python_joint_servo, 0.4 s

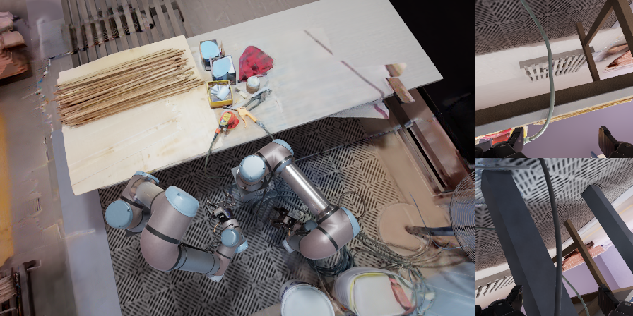R joints -74 -8 99 -109 -115 -160, -205 -387 -328, 72 63 -28, -49 75 44, 88. L joints -47 -48 109 -75 -54 -156, -13 -106 -1, 98 11 -19, -6 97 25, 87. Camera -219 -160 1247, 27 -9 -96, -34 -94 0
right.servo_j([-1.299, -0.143, 1.723, -1.896, -2.003, -2.784])
right.gripper.move(0.088)
left.servo_j([-0.817, -0.844, 1.901, -1.304, -0.944, -2.724])
left.gripper.move(0.087)

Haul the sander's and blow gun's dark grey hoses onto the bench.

left.servo_j([-0.813, -0.272, 1.567, -1.107, -0.815, -3.308])
